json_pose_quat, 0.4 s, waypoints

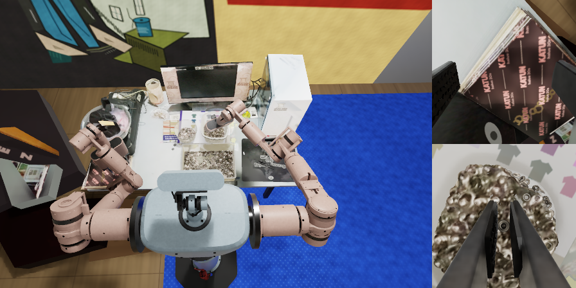R 621 -71 64, 39 16 -91, 40 -92 1, 9. L 361 412 119, -4 0 -100, -67 74 2, 82. Camera -170 -46 1278, 49 -2 -87, -3 -100 1
{"right": {"position": [0.621, -0.071, 0.064], "rotation": [0.039, -0.956, -0.198, -0.214], "gripper": 0.009}, "left": {"position": [0.361, 0.412, 0.119], "rotation": [0.017, 0.357, -0.934, -0.006], "gripper": 0.082}}

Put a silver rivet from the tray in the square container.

{"right": {"rotation": [0.039, -0.957, -0.194, -0.213], "gripper": 0.045}}
